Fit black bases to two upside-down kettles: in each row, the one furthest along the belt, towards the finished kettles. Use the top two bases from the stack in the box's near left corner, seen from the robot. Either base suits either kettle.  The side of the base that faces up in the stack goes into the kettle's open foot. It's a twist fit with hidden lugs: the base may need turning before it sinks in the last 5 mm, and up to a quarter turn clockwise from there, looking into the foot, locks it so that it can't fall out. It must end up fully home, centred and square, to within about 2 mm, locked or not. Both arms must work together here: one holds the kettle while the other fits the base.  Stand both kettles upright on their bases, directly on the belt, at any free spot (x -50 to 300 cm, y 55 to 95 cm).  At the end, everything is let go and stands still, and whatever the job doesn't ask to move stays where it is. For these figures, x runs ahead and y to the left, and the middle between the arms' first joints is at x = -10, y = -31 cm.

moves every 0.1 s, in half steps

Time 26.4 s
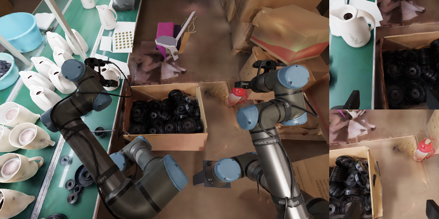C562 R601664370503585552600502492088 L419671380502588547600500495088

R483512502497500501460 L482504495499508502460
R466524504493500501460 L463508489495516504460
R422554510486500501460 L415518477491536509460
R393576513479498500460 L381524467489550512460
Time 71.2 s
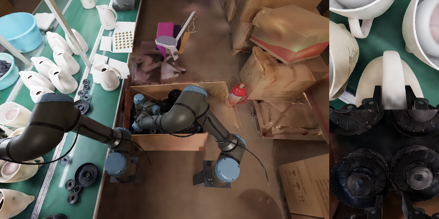C562 R451806379499598483600500495030 L268723319497600499447499585035

R475546487 L485518490500500496490
R488520493 L485518490
R492508498 L485518490
R496498498 L490514493
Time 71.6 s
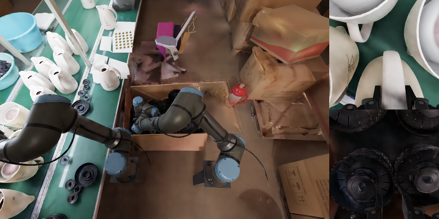C562 R449811378499598483600500495030 L266726317498600499447500585035

R496498498 L489510494501500498490
L495506497
L496506498
L501504498
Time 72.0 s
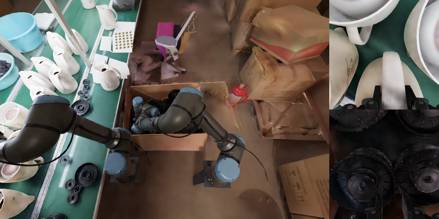C562 R449811377499598483600500495030 L265727317499600500447500585035

L500504500
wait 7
L501500498500500500518
L501500498500500500518
L503500499500500500518
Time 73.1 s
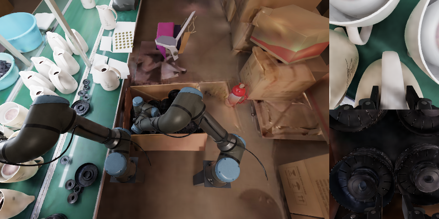C562 R449810377499598483600500495030 L265727316499600500447500585047

L500498500500500500512
hold
hold
hold
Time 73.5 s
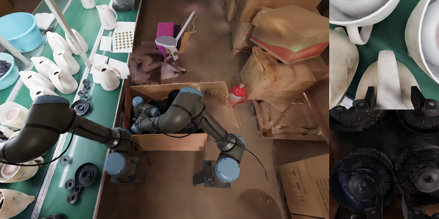C562 R449810377499598483600500495030 L265727316499600500447500585053

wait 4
L500490500
L500478500
L501452503
L499434506
L491428534504500500478
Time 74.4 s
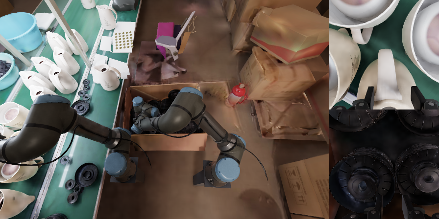C562 R449810377499598483600500495030 L265718317499600500447500585052

L483434557509500500478
L471448591512500502479
L465458606512500502494
L459476617513500505500
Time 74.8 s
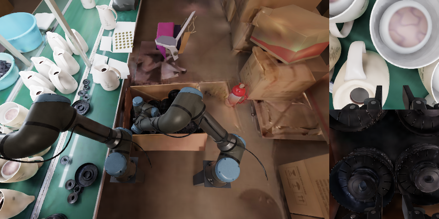C562 R449810377499598483600500495030 L259708333497600507447492584031

L458486611513500505500
L458506602512500504500
L455514596511502501500
L466520570507502499500
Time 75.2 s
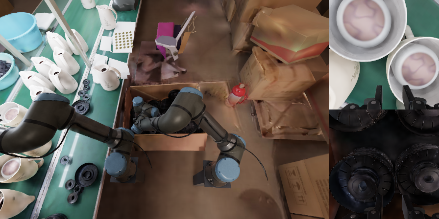C562 R449810377499598483600500495030 L252708351495599514448485584031

L476516548506500501500
L490510522
L494506511
L502506501
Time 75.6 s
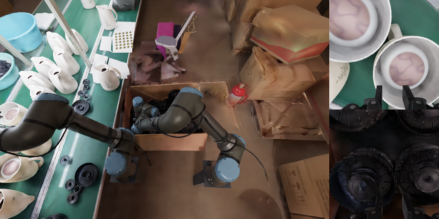C562 R449810377499598483600500495030 L249709355494598516448483583031

L502504501
L502504501
hold
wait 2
R503516495 L501512494498502499500
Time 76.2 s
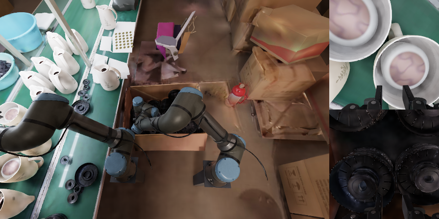C562 R448810377499598483600501495030 L250709355494598516448483583031

R506532489 L504522488
R510566478 L506544476500506500500
R514588471 L509558466500508500500
R511580476 L507548470499508502500
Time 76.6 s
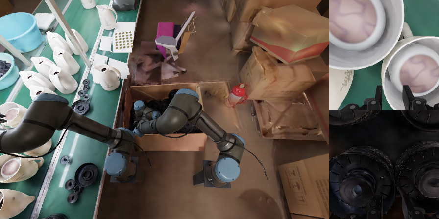C562 R449821374498599483600501495030 L251718351495599516451484585031

R508556486 L505534478499506502500
R506526494 L499512488
R502514496 L499504493
R504506497 L498494499
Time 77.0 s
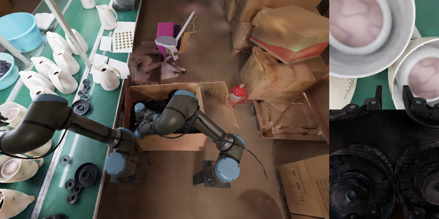C562 R450825373498599483600501495030 L251721349495599516452484586031

R504506497 L501496498
R504504497 L501496498
R504504497 L501496498
R504504497 L498496499
R503504499
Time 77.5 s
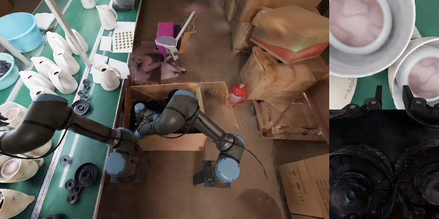C562 R450826373499598483600501495030 L251721349495599516452484586031

hold
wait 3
R500504500 L499508502
R498508499 L499516502
R499516497 L500534504
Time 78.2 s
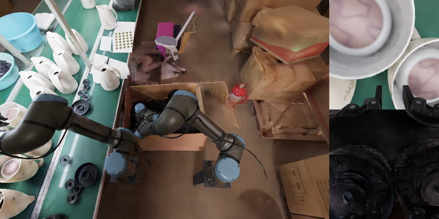C562 R450827373499598483600500495030 L251722349494599516453483586031

R497520496 L502546505
R497518496 L501546507
R497514496 L502538505
R498506499 L500524504
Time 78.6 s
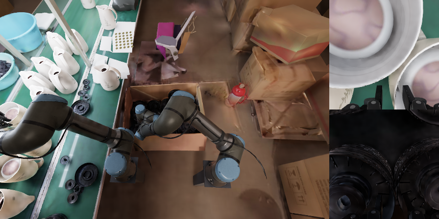C562 R450830372499598483600500495030 L251728350494599516453483586031

L501516503
R499500502500500500470 L502508501501500498470
R499498502500500500470 L504504502501500498470
R499498502500500500472 L502504501499500497471
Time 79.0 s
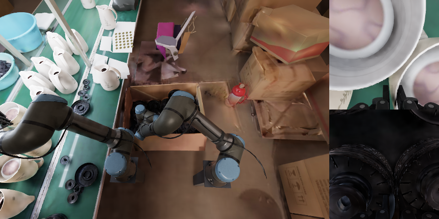C562 R450830372499598483600500495009 L251729350495598517452483586009

R500498500500500500488 L500500500498500499487
R500490500 L500496500
R500482500 L503492504
R504458505 L506480506500502500500
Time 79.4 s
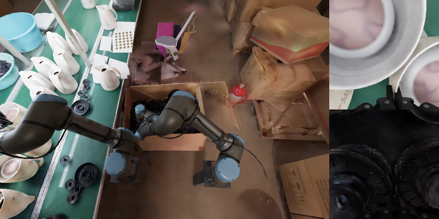C562 R450828372499598483600500495005 L251729350495599516452484586005

R509440509 L507470508
R527416526 L503458506497520501496
R542404541 L499454506495534502496
R545384552 L495450502489556503496
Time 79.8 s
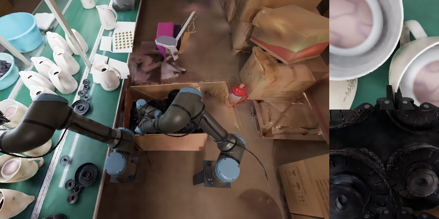C562 R455814377499598482600500495005 L252721351497599514465485593005

R537374554500498500496 L494458499486564501496
R517356552500496500496 L497456496486568501496
R501346553500494500496 L503454495487564500496
R488338551502494501496 L527450492491550500496
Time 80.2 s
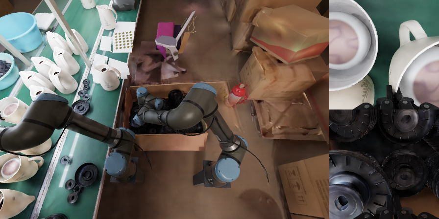C562 R458789386500598482600500497005 L252713350500600507504493600005

R489338549502492501496 L549448490495540502496
R481348551502492501496 L578448490497528501496
R471354553500492500496 L589442491499526502496
R432390559500492500496 L604448497500528500496
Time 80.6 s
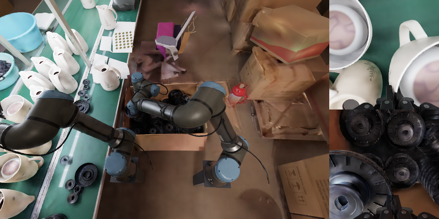C562 R454763395501598482600500502005 L265704349501600505523495597005

R402416563500490500496 L614452500500532500496
R371452566502488501496 L620456506500534500496
R365466563500486500496 L620456506500534500496
R367492553500488500496 L618460514500538500496
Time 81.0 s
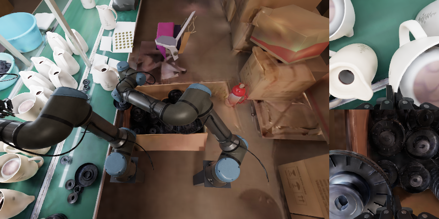C562 R432753406501598483600500509004 L286696349503600504543495590005

R378510541500490500496 L616464522500542500496
R407536520 L608472545500550500496
R429546509 L603480563500558500496
R465550502 L598488580500564500496
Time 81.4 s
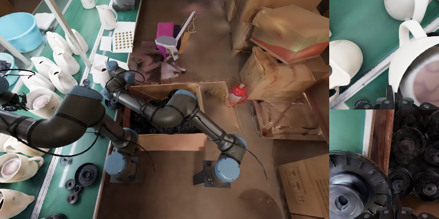C562 R416758411502598483599500512004 L305692358504600504569495572005

R479542500 L596490584500566500496
R496528498 L589490583500564500496
R498522499 L587490579500562500496
R501512498498500499524 L566494559499546502496
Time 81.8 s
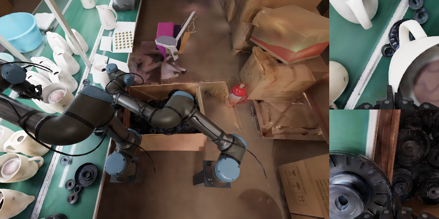C562 R414763411502598483599500512005 L321690372505600502591494540005

R498504499500500500524 L548496542500532500496
R501502498500500500523 L520498518500514500496
R500500500501500498511 L510498507500506500496
R500496500
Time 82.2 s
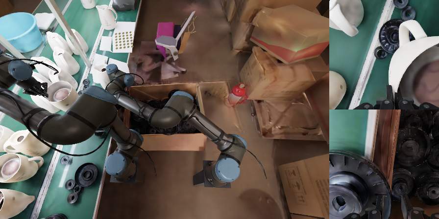C562 R414763411502598483599500512028 L325690376505600501595495531005

R497494501
R501504498
hold
hold
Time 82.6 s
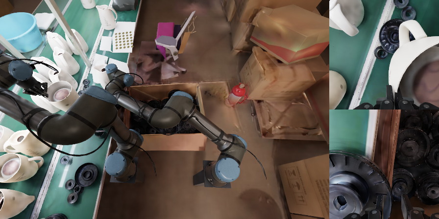C562 R414764410503598483599500512028 L325690376505600501595495531005

hold
hold
R501486503 L513500509500506500496
R500474504 L525502516500510500496
R518452512510496507500 L561504535501524498496
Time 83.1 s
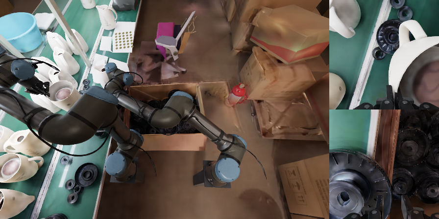C562 R414760411502599483599500512028 L328690378505600501596495527005

R541442517519490515500 L583506548501532498496
R579438522535482528500 L607508563501540498496
R563454518531484523500 L568506542500526500496
R588464518538480530500 L570506543501528498496
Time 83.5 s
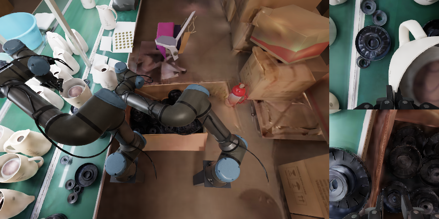C562 R425752414489599501597510522028 L343691387506600500600494507005

R599462522549474536500 L579506547501530498496
R640452523563466548500 L614510566499542497496
R631448528565466549500 L614510566499542497496
R626452528563468548500 L611510565499544497496
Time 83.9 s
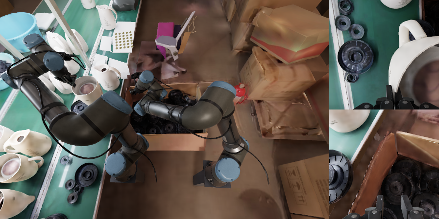C562 R447744418460586530585523547028 L361693397507600499598493484005

R607456529565466549500 L611510565499544497496
R593458530565466549500 L612510566499544497496
R579460531565466549500 L612512566499540497496
R577466530564468546500 L614512562501538498496
